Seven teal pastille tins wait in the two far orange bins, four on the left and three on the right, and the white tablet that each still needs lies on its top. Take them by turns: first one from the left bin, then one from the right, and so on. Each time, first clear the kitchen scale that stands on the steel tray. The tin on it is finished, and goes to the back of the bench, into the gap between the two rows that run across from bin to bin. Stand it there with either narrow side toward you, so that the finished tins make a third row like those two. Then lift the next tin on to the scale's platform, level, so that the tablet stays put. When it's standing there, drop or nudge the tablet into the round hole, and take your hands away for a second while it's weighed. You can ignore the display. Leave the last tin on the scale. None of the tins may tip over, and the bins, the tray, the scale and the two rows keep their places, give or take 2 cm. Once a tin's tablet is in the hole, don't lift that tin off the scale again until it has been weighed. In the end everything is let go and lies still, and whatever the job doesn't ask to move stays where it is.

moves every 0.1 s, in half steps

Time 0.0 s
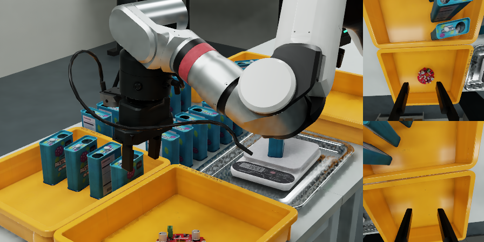C524 R607635645489598514571498571050e663565615 L484625488481596519565498576049e535577444

R480490486502508502500 L497500510500514500500
R457480471504514504500 L493500521502528502500
R426468447505520507500 L486502535504544504500e462464479
R409460433509528507500e458514517 L483504542504556504500e448452476
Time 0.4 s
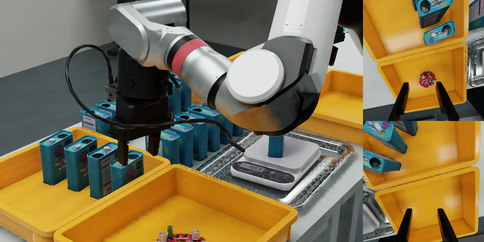C524 R596631637489598519581498559050e659568615 L482625494485596525581498558049e531574443

R401458418511530509500e445514522 L481504540502564504500
R407458415511528507500 L480504548504566504500
R410460405511528509500 L480506550504566502500
R413462399513530510500e398492543 L480506550504564502500e446466512
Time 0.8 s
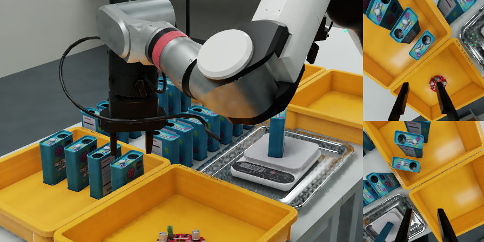C524 R578623619490595529593498537050e643572618 L479627503497595532599499513049e521568444

R424466391513530508500e374444576 L480504550506564503500e446466516
R432464389516532504500e334418577 L479504546504566502500
R438466378516534504500e293406548 L480504548504562500500
R440466372520534502500e261392509 L480504548506558499500
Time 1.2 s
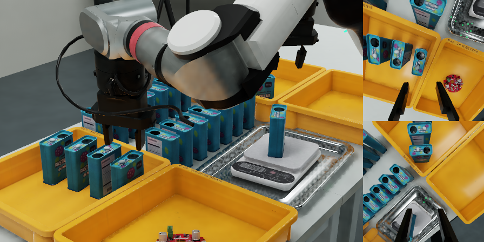C524 R567618598495593536599500515050e615561627 L476628513513593533594499465049e512564449

R447470363522536503500e253398457 L484502536506544499500
R452472358524536501500e263408406 L487500527504530500500
R460476362524534501500e299426374 L492500513500514500500e475472505
R464478373522528501500e349444362 L497500506e480468496
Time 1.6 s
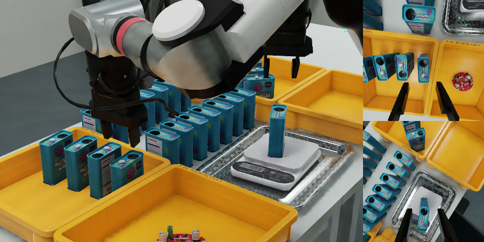C524 R559613571506588547599499488050e578548613 L474628518520593532586500449049e507561453

R476486415512516501500 L496498496
R484492450506510501500
R494496479504506500500e479482471
R497498492e489482491 Le495488495
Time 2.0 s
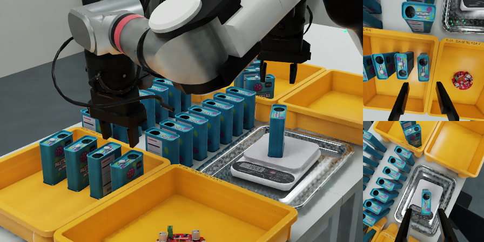C524 R556612561509586550598500482050e567544600 L474628517520593532586499449049e506559452

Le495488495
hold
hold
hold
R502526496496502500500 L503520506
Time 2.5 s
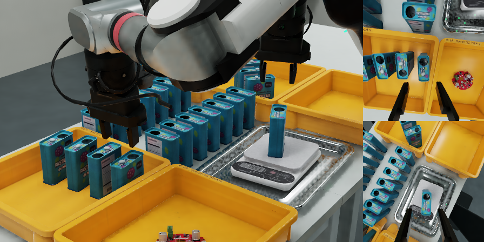C524 R556613561509586550598500481050e567544600 L473629518519593532586500449049e506559453

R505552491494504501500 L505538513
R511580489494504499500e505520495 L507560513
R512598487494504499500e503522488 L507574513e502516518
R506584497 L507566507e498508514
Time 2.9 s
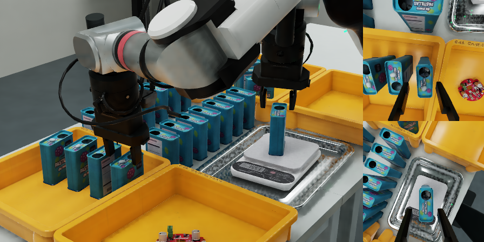C524 R557629559510588546598500479050e568548599 L475641520519593532586500449049e506563456

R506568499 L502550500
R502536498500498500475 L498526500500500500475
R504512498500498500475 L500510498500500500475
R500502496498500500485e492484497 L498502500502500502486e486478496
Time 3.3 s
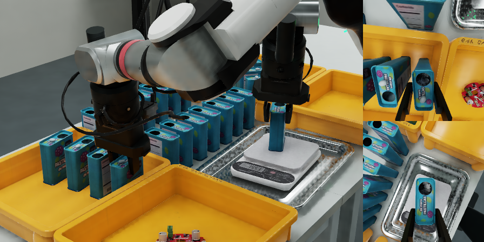C524 R558635559510588546598500479034e569551598 L475645520519593532586500449034e506563457

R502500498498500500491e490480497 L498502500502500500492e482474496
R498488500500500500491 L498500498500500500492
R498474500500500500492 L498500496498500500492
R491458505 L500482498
